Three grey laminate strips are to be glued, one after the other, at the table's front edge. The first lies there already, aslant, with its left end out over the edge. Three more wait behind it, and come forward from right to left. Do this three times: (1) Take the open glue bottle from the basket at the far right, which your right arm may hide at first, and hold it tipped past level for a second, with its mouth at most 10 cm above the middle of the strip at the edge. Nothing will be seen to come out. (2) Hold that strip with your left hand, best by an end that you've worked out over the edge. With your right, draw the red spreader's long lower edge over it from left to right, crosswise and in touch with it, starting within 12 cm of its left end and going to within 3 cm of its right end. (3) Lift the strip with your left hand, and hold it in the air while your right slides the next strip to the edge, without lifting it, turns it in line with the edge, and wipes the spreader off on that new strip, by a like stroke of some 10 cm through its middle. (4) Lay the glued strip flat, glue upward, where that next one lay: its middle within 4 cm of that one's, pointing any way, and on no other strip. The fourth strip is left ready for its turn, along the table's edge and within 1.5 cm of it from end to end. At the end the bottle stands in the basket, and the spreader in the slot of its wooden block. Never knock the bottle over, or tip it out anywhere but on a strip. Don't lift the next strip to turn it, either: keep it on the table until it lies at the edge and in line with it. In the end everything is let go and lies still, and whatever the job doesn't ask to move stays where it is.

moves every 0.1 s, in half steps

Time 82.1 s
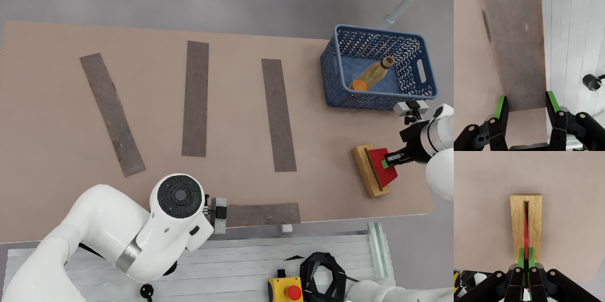C568 R649692316500600501597500526004e665583205 L508716278500600500506500400056e452583198

R438442467497502506496
R399476447497504508496
R376506435497502508496
R382502438499504508496
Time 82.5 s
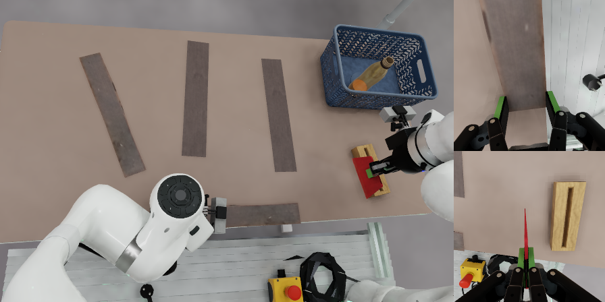C568 R629686306495600498597505524004e667585197 L508716278500600500506500400056e452583198

R385502441499504510496
R383504441499502508496
R381504440499504510496
R383502441499504510496
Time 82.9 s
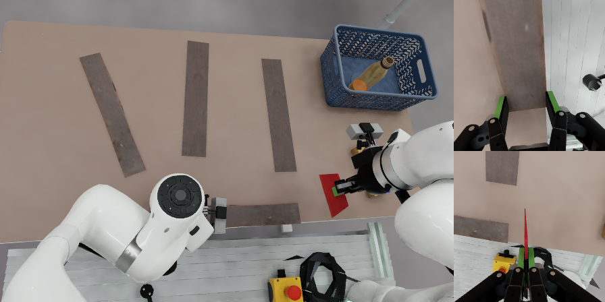C568 R604687293488599497597512522004e669586196 L508716278500600500506500400056e452583198

R383506445498504514496
R378510450498504516496
R374522461496502526496
R371528471493502533496
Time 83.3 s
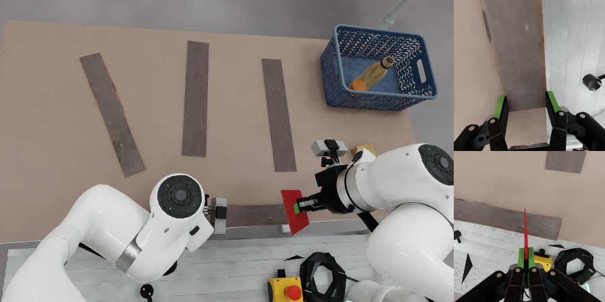C568 R578689282473596495594527520004e668585202 L508716278500600500506500400056e452583198

R371536483492500543496
R372542491491500549496
R381542497491502549496
R389538498489500545496
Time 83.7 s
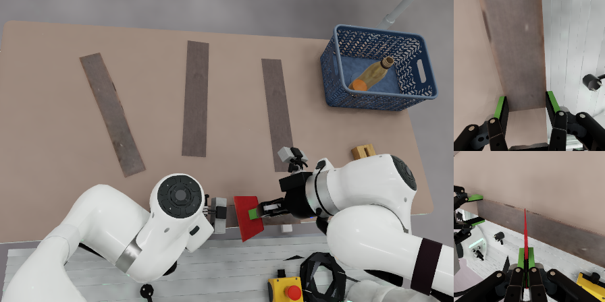C568 R553697279444582488580557516004e660581220 L508716278500600500506500400056e452583198

R405528500493500531496
R422526505497500518496
R443524500501500506496
R454518497
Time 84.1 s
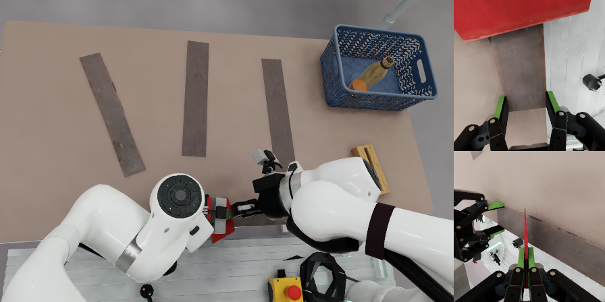C568 R538703279435574486573567515004e648581230 L508716278500600500506500400056e452583198

R475518502
R488516502
R500514502
R500514502
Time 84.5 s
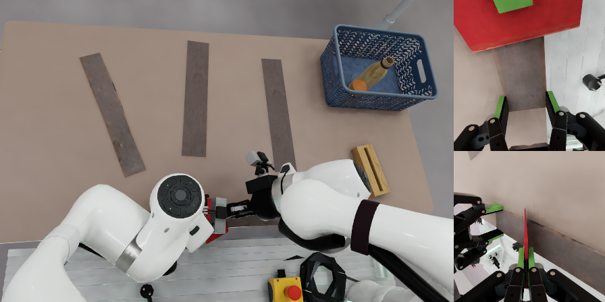C568 R536705279434574486573567515004e644582232 L508716278500600500506500400056e452583198

R500508502
R500506502
hold
hold
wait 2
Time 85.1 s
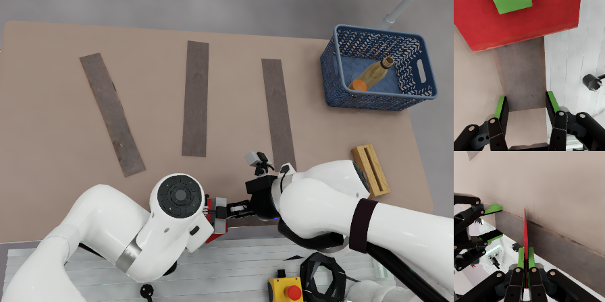C568 R536706279434574486572567515004e643582232 L508716278500600500506500400056e452583198

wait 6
R512504502500502498495
R524504501
R542504502501504494495
R552502502501502490495
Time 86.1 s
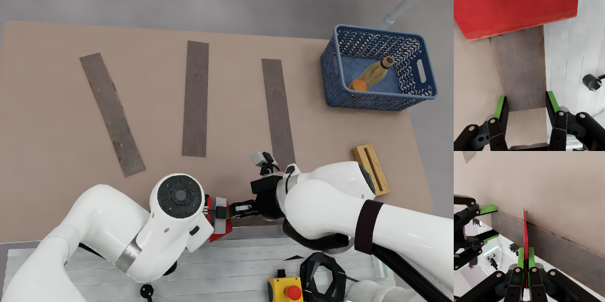C568 R540706280435575488574566514005e646581231 L508716278500600500506500400056e452583198

R559502500502502488495
R559502500500502486495
R561504501500502486495
R561504501500502486495
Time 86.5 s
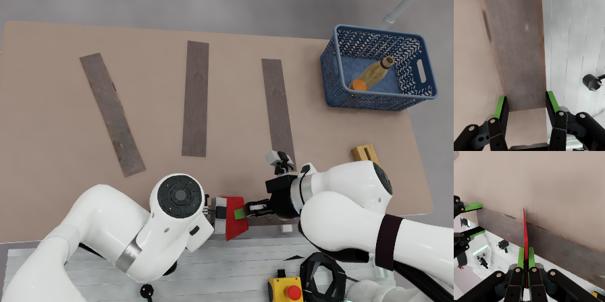C568 R550706281442581490579559513005e653581227 L508716278500600500506500400056e452583198

R561504499502504486495
R563504499502504486495
R561504497500502486495
R561504499500502486495
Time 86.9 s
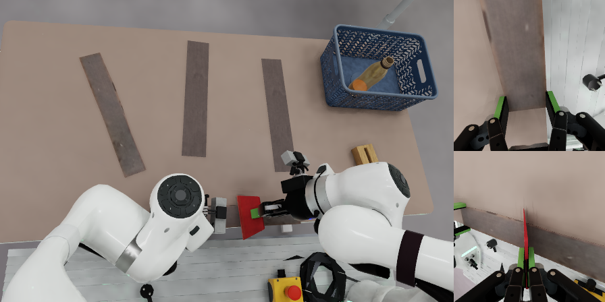C568 R561705282448585493584552512005e660580221 L508716278500600500506500400056e452583198

R561504499500502486495
R563504499500502486495
R563506497500502486495
R561506499500504484495
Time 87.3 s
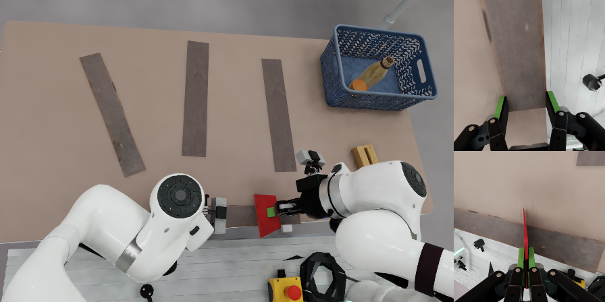C568 R571705283455589495589545510005e665581215 L508716278500600500506500400056e452583198

R561506497500504484495
R563506497500502484495
R565506497500502486495
R563506497500504486495
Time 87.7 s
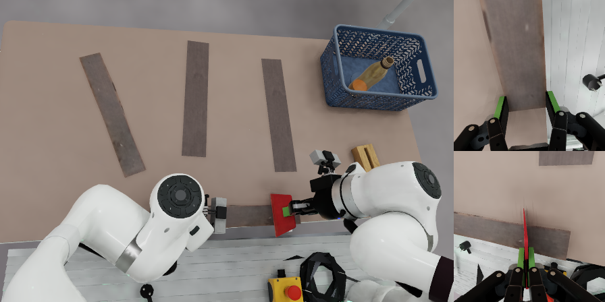C568 R582704283463593497592537509005e668583207 L508716278500600500506500400056e452583198

R563504497500504484495
R563504499500502484495
R559504498500502486495
R555504498500502488495
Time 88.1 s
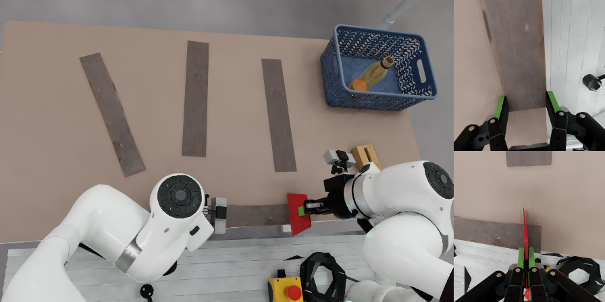C568 R592704284471596498595529507005e670585200 L508716278500600500506500400056e452583198

R545504496502502488495e494512461
R537504497501502490495e491510466
R523504497
R513506496
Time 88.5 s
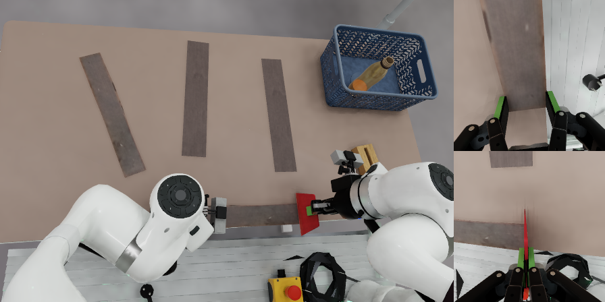C568 R597704284475597499597525507004e669587195 L508716278500600500506500400056e452583198

R509506495
R509506495
R509506495
R509506495
R509506495
R509506495
R509506495
R509506495
R509506495
R509506495
R509506495
R515486496 L500500502
R519468497 L500500502
R534436513499498494495 L500498502
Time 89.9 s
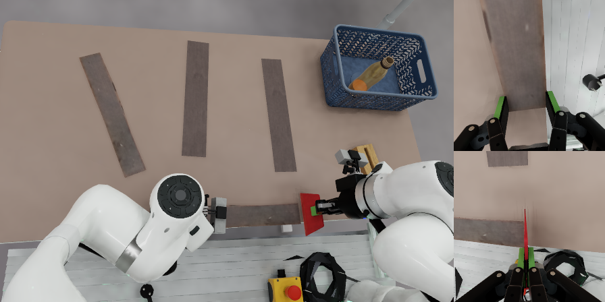C568 R599700284476597499597524507004e670588192 L508716278500600500506500400056e452583198

R544418529501494490496
R579432552500490486496
R602456563502488486496 L500496500
R617478572500490486496 L500478500
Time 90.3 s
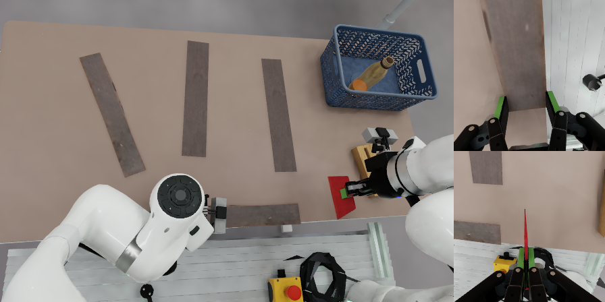C568 R617689295486599499598514515004e668589189 L508716278500600500506500400056e451584197

R613482571502490486496 L500460500
R611484571500490486496 L497424504500496500490
R613486571502490486496 L493406505500492498490
R604496566500490488496 L468424512500472498490
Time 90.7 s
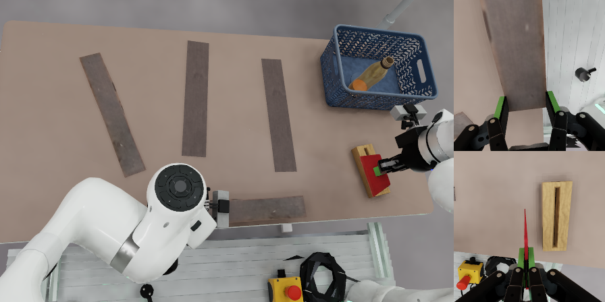C568 R640686310496600499597504522004e663585197 L506702278500600500513500401056e447586188

R593508558502492488496 L447458515500454500490
R553534536501496492496 L436484521500448502490
R522552515 L440482522502448500490
R502552502 L439482519502448500490
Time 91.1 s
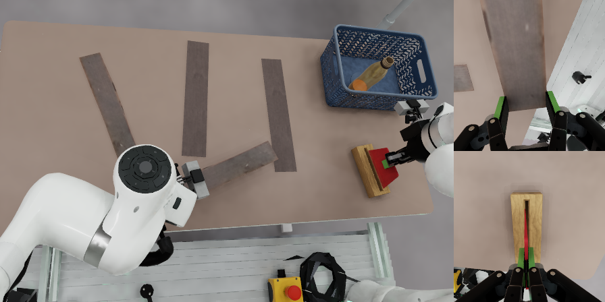C568 R650695316500600499597500525004e661582207 L493698282500600500550500413056e447589181

R502540502 L437484519502450500490
R502528500 L439484519502450500490
R500528500 L440482522502448500490
R502514502502500500526 L439484519500448500490
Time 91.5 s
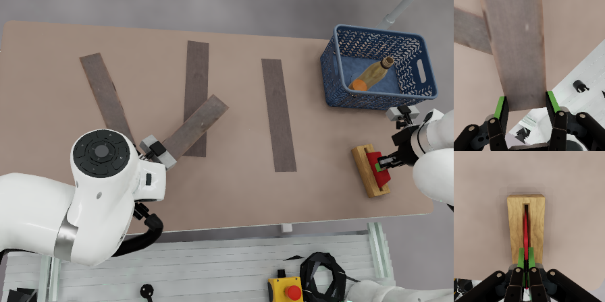C568 R650702316500600499597500525005e661582210 L480696286500600500579500439056e451590177

R502502502502500500526 L439484519500450502490
R502498500502500500524 L438484521502450502490
R500498500500500500514 L440482522502450502490
R500496500500500500505 L449484517500458500490
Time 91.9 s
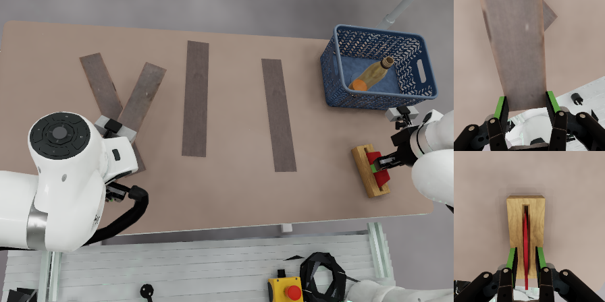C568 R650702316500600500597500526029e661581211 L467694290500600500596500473056e456590177

R500496500 L458484514500464500490
R500496500 L472488512502474500490
L480492509502484500490
L491494505500492500490
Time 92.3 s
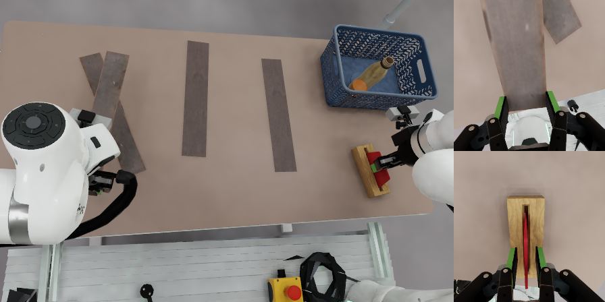C568 R650702317500600500597500526030e661582211 L461693291500600500599500489056e459590178

L497494506
L501494504
L499492504
L500492502
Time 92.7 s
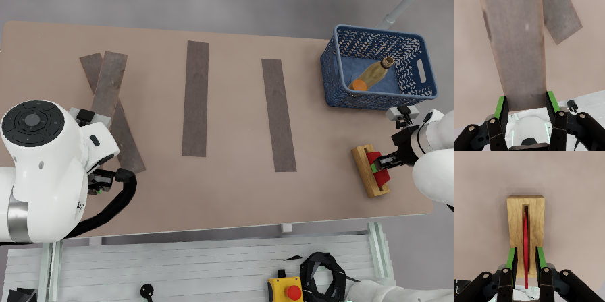C568 R650702316500600500597500525030e661582211 L461693292500600499599500490056e459590178

L500492502
L500496500
hold
R500482500
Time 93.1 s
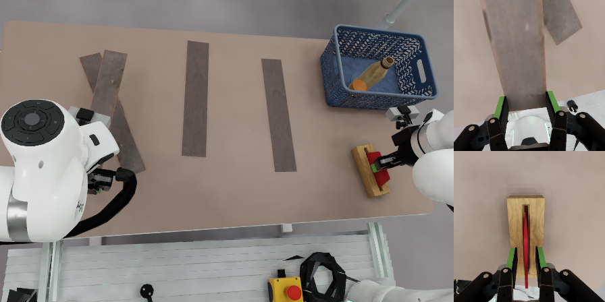C568 R650701317500600500597500525030e661582210 L461693292500600500599500490056e459590178

R500464500
R494434501500500500540
R486420500500500500540
R436444509500504500540
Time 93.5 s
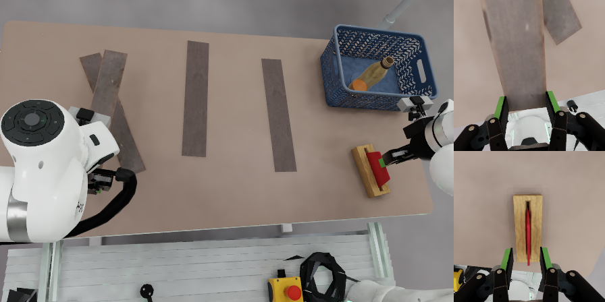C568 R647688317500600501597500525047e662583205 L461692292500600500599500490056e459590178

R391478514498508500538
R364506521498508500529
R371502526500508500519
R377502523500508502509
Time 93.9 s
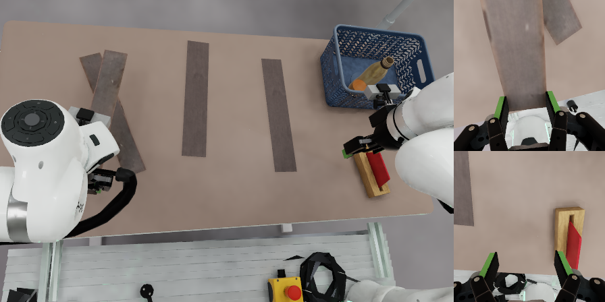C568 R621686320500600500598500519081e658581214 L461692292500600500599500490056e459590178

R374508520500508502500
R373516524500508500500
R375514524500508500500
R374514522500508500500
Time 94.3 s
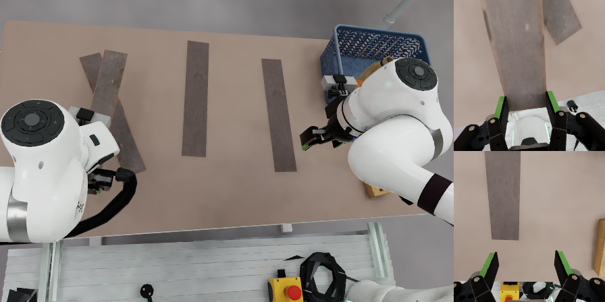C568 R595689324500600500599500513081e651581227 L461692292500600500599500490056e459590178

R375512524500508500500
R373514524500508500500
R373514524500508500500
R375514522498506500500
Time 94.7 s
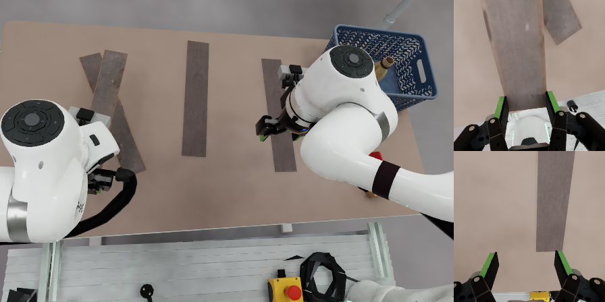C568 R568691328500600501600500508081e642584243 L461693292500600500599500490056e459590178

R375514522498506500500
R373512524498508500500
R374512522500508500500
R378520521500508500500
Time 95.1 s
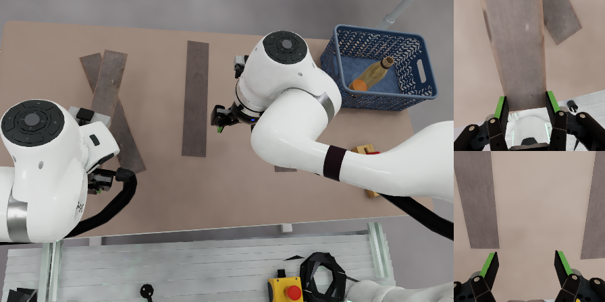C568 R542694332500600500600500502081e630593258 L461692292500600500599500490056e459590178

R382530519498506500500
R407546517
R429552516500502500500
R460542510
